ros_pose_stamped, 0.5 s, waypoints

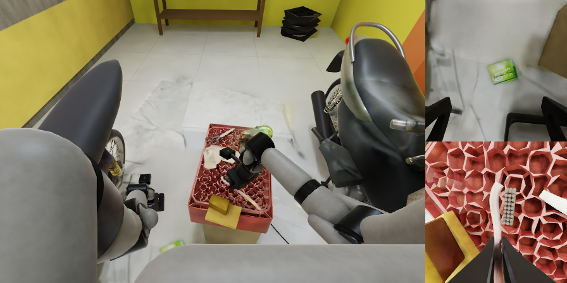R 474 -13 679, 3 33 -94, 63 -74 -23, 7. L 476 319 526, 34 4 -94, 10 -99 -1, 89. Base. Camera 65 58 1333, 69 0 -72, 0 -100 0
right_pose: {position: {x: 0.4738, y: -0.0128, z: 0.6790}, orientation: {x: -0.930, y: -0.328, z: -0.070, w: 0.151}}
right_gripper: {position: 0.0072}
left_pose: {position: {x: 0.4756, y: 0.3191, z: 0.5261}, orientation: {x: -0.984, y: -0.050, z: -0.172, w: 0.012}}
left_gripper: {position: 0.0890}
base: {forward: 0.0000, left: 0.0000, turn_left: 0.000}

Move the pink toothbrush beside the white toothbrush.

right_pose: {position: {x: 0.4821, y: -0.0218, z: 0.6796}, orientation: {x: -0.855, y: -0.491, z: -0.081, w: 0.147}}
right_gripper: {position: 0.0000}
left_pose: {position: {x: 0.4757, y: 0.3191, z: 0.5263}, orientation: {x: -0.983, y: -0.050, z: -0.174, w: 0.013}}
base: {forward: 0.0000, left: 0.0001, turn_left: 0.000}
